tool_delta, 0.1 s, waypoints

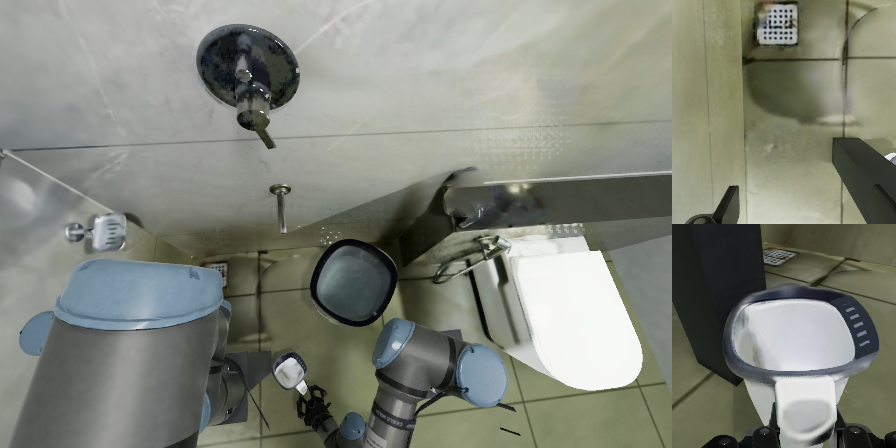R -59 1327 -229, -55 53 64, 77 1 64, 33. L -470 858 -7, 0 100 0, 99 0 10, 87. Camera 1457, 6 94 35, 100 -6 0

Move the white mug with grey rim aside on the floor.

R486498503500500499467 L500500500501501499501
